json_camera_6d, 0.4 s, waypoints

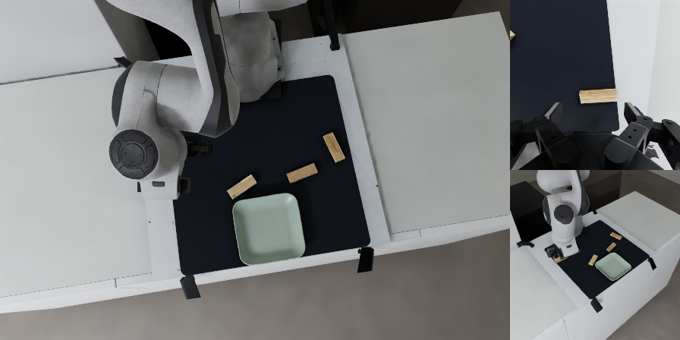R -158 -50 940, 3 -9 100, -100 -3 3, 85. Camera 944, -1 -26 -97
{"arm": {"position": [-0.158, -0.050, 0.940], "rotation": [-0.025, 0.996, 0.089, -0.999, -0.027, 0.026], "gripper": 0.085}}

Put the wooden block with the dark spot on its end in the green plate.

{"arm": {"position": [-0.165, -0.054, 0.973], "rotation": [0.044, 0.992, 0.121, -0.999, 0.045, -0.004], "gripper": 0.085}}
